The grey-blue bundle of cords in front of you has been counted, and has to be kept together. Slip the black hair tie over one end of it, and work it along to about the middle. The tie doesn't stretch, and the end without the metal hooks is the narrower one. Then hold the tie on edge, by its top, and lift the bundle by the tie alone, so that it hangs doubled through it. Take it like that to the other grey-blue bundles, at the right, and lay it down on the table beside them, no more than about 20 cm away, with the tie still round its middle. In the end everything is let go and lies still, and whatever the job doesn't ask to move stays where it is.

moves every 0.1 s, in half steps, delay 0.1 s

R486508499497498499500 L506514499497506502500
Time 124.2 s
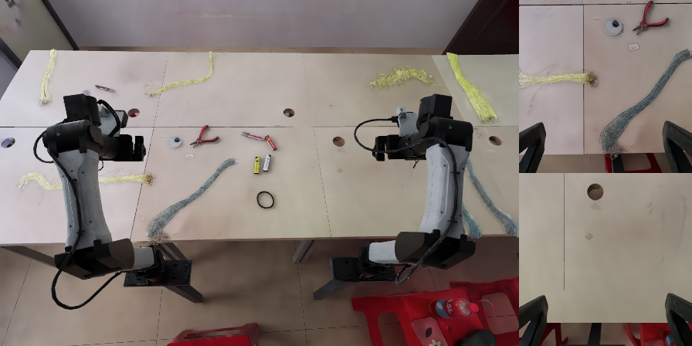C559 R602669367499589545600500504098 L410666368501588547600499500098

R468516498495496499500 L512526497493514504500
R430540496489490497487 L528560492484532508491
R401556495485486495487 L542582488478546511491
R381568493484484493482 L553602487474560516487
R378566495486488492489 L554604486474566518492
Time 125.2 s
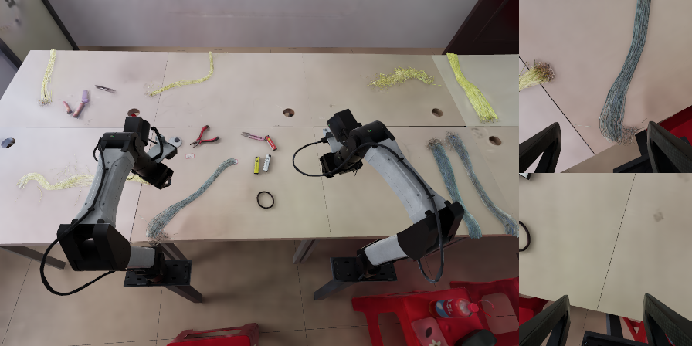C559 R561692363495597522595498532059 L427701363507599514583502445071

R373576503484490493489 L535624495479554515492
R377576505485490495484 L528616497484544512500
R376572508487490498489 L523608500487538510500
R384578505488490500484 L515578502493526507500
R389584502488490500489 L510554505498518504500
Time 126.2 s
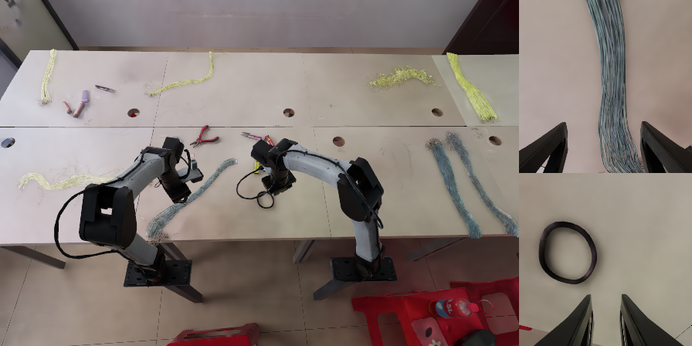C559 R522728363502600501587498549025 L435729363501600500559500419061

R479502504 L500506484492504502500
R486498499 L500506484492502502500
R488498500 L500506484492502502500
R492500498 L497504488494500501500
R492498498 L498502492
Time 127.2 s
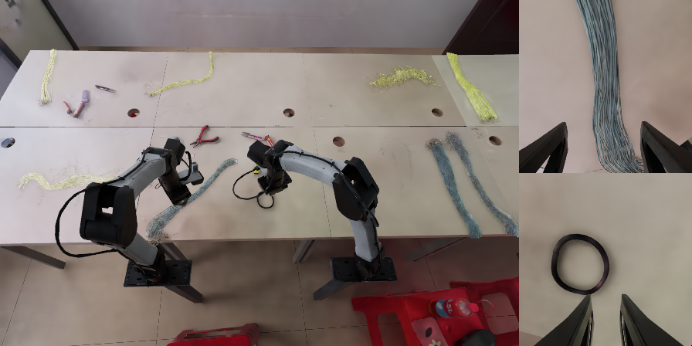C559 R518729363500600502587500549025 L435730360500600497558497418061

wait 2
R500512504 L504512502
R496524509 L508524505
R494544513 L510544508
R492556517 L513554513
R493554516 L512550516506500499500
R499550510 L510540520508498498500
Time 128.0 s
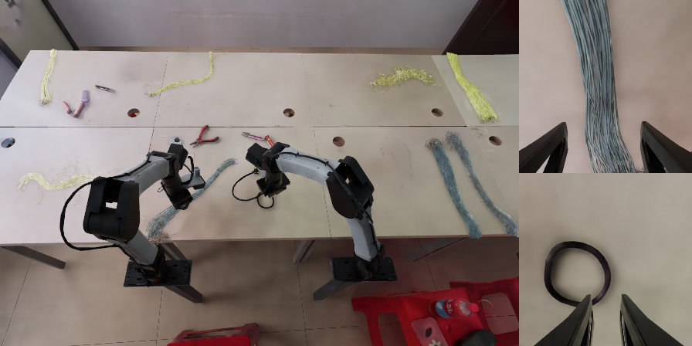C559 R518733364501600500587499549025 L435736359499600493557495418061

R503538505 L509524523511498498500
R505530501 L508514521511498498500
R505522501 L508506516508498498500
R507516500 L507502515506498499500
R507514500 L507502512
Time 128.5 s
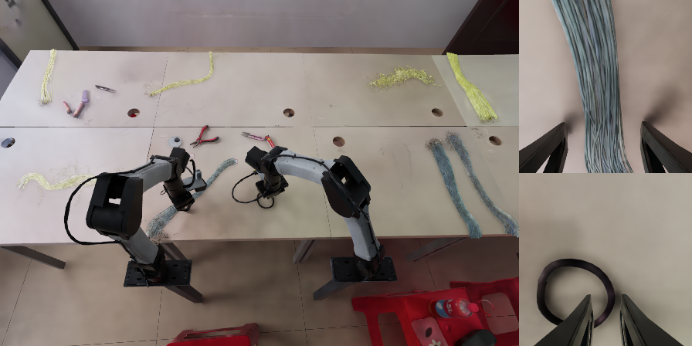C559 R517739365500600501587499549025 L435742360499600495557496418061

R509514499 L506502510
R508514498 L506502510
R510514496 L505502509
R508512498 L503500505
R506506499
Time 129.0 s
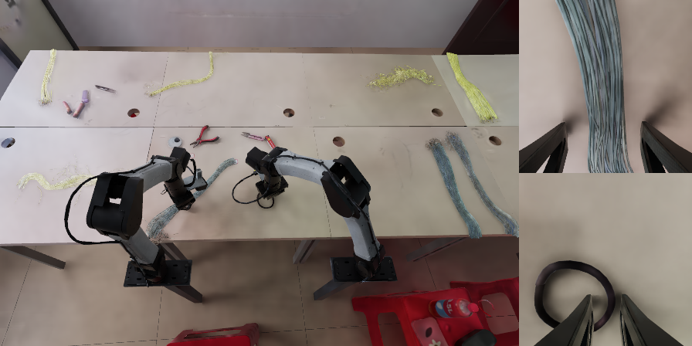C559 R517740364500600501587499549025 L436742361500600497557497418061

R504502502
hold
hold
hold
hold
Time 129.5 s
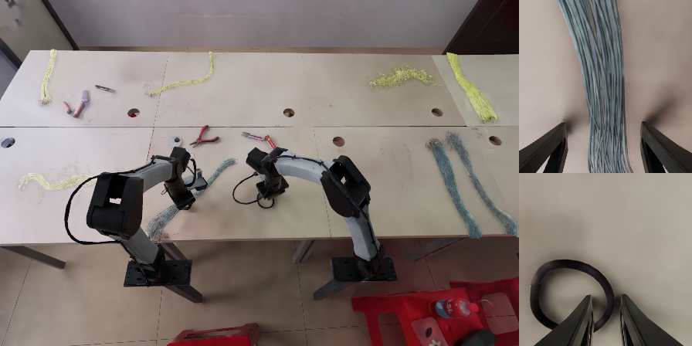C559 R517740364500600500587500549025 L436742361500600497558498418061

hold
R501500502500500500475 L501500502500500500460
R501500502502500499475 L501500502500500500460
R502500499502500499491 L501500497499500498460
R502500499501500497494 L500500496497500499467
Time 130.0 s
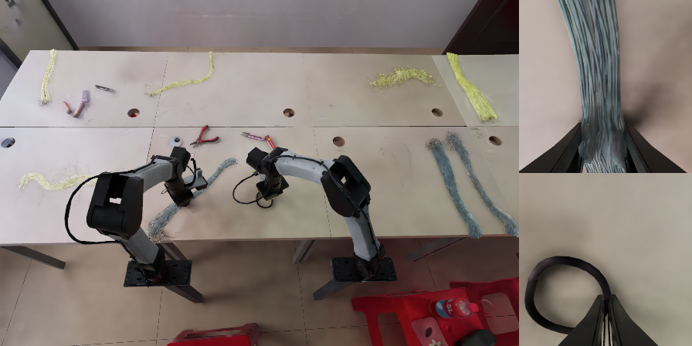C559 R517740364500600500587500549007 L436742362500600498558498418034

R502500499501500497494 L500500496497500499467
R502500499501500497494 L501500495497500499467
R502492499 L502488496
R503484501500498500494 L502478496
R501464502 L511448495499500498490
R499444505499494503494 L518418498
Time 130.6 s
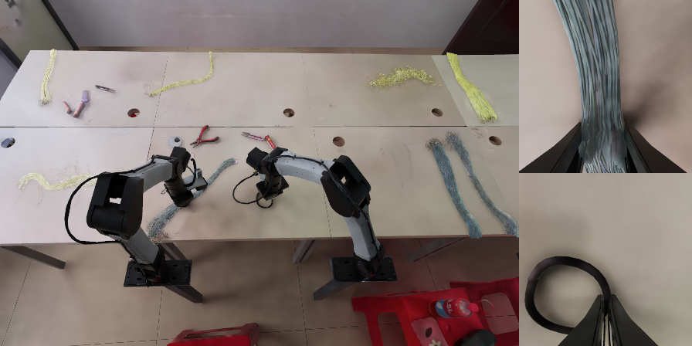C559 R517740364500600500587500549007 L436742361500600496558497418034

R498430508498488508494 L539392499509500495490
R492420514498484513494 L553378495512498493490
R489422513498480520494 L575376485512496488490
R486422511496474524494 L587380477511494487490
R483424510494470529494 L599382475511494487490
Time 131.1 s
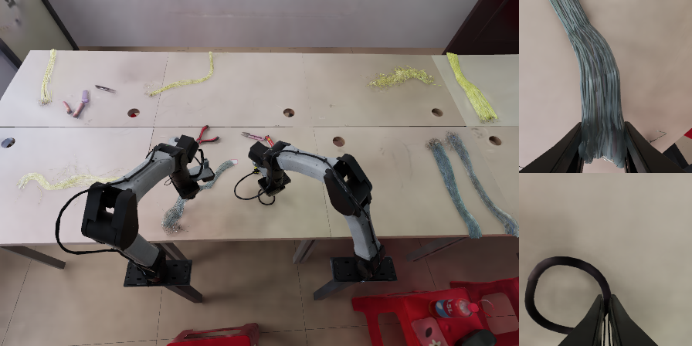C559 R519736366499600497583502555007 L447724361503600500555498417034

R480426513494468532494 L604380474512492485490
R480428513493466535494 L605378476513490483490
R478430511493464535494 L603378477513488483490
R477430509493462535494 L597380478515484482490
R477432509493462535494 L593382480515482482490
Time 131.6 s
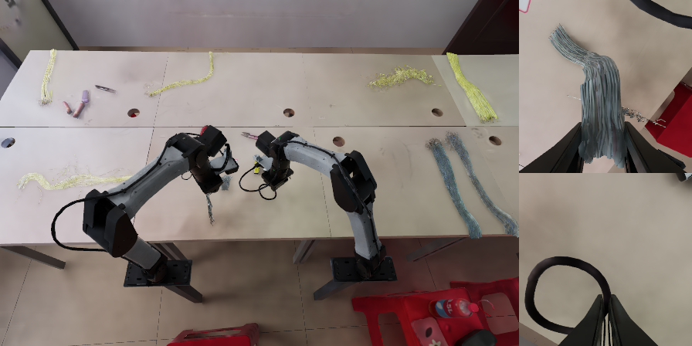C559 R519731369487599489572517568007 L471702357514599508553500415034

R478438506490462534494 L578388485516476481490
R479444504489462532494 L562386490520470479490
R478454499488464531494 L540380497526462473490
R476464496484464528494 L527372502531456467490
R469468488485468525494 L513376506533452466490
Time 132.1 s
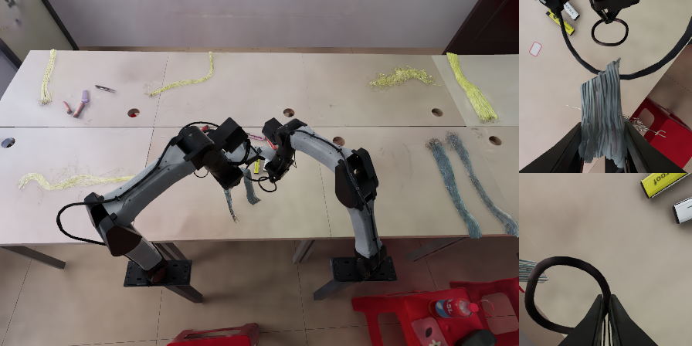C559 R518723373474595482553529580007 L488681353526595519561499421034

R460466485487472524494 L504372507535452465490
R444468473489478521494 L496388509532460469490
R430468466490482518494 L491408512528466473490
R420472462492488514494 L488438515522476482490
R416476455491490512494 L491452515518482487490
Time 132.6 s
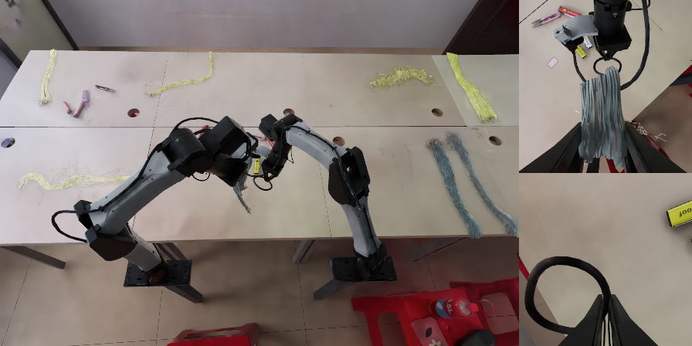C559 R511721373469592475539537584007 L491666352533587536576498435034

R434478461492496510494 L491456515516488488490
R450480472493500507494 L492456514516492488490
R471480483493504507494 L493458511515494491490
R478480490494504506494 L493458511515494491490
R483480492494504506494 L495460510514494489490
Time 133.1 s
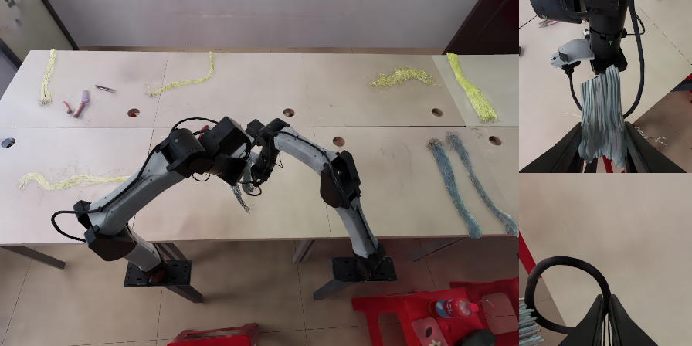C559 R503721368469591472535538586007 L490665353532586539578499438034

R483480492494502506494 L494472506511496491490
R483480492495502508494 L500484504506498494490
R483480492495502508494 L505494504
R488482491494500506494 L507504503
R489486493 L507506503
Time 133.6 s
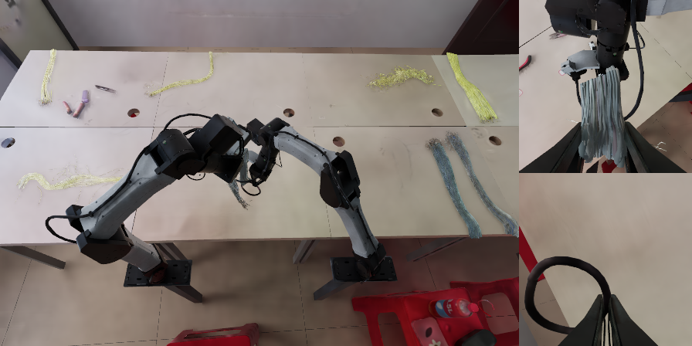C559 R502720368467590472536540585007 L489660353535582545580499440034

R494492494 L505506501
R499502494 L505508501
R502506496 L504508502
R502506499 L503506501
R503504501 L502504499
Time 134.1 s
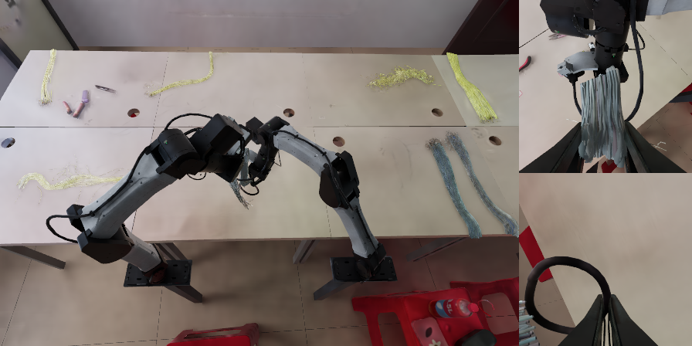C559 R500718367466589470535542584007 L489660354535582544580499440034

hold
hold
hold
hold
hold
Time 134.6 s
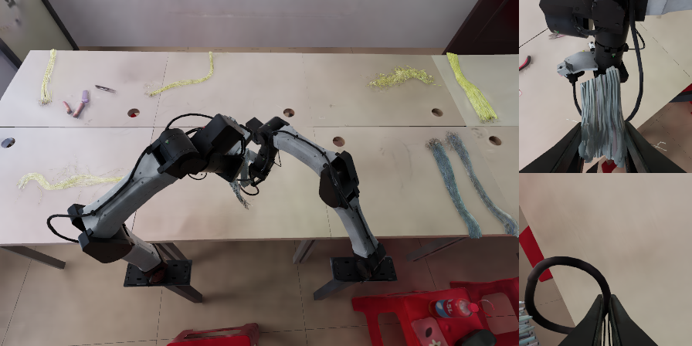C559 R500718367466589470535542584007 L490660354535583544580499440034

hold
hold
hold
hold
hold
